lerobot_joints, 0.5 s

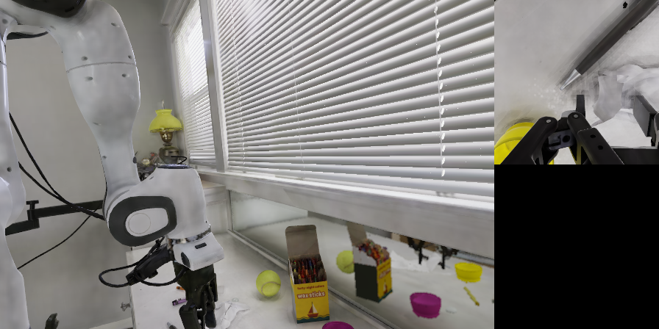R joints 5 3 17 -170 12 179 40, 319 121 21, 8 6 -99, 48 87 9, 52. Camera 259 -530 391, 26 96 -6, 96 -27 -9
{"j1.pos": 5.4, "j2.pos": 3.2, "j3.pos": 16.8, "j4.pos": -169.8, "j5.pos": 11.6, "j6.pos": 178.9, "j7.pos": 40.2, "grip.pos": 59}

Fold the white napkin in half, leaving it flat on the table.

{"j1.pos": 4.8, "j2.pos": -4.7, "j3.pos": 18.6, "j4.pos": -167.1, "j5.pos": 9.1, "j6.pos": 164.5, "j7.pos": 58.2, "grip.pos": 0}
